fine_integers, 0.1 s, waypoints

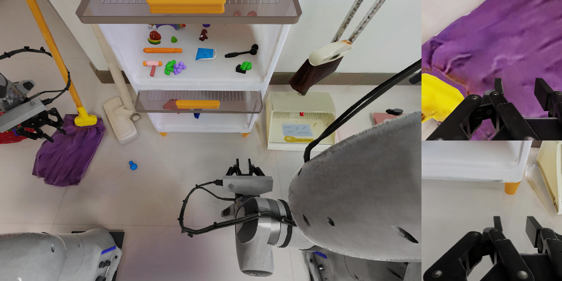R 292 -106 59, 90 -3 -44, -1 -100 5, 38. L 387 603 70, -19 -17 -97, -67 74 0, 46. Camera 66 3 711, 43 1 -90, 2 -100 -1
29245,-10617,5911,26262,270,16382,3788,38710,60288,6952,10405,-26976,1352,4595

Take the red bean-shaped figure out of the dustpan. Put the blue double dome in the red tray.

30917,-16291,6842,25972,-954,16757,3789,36805,55130,7851,10688,-27012,1263,4589
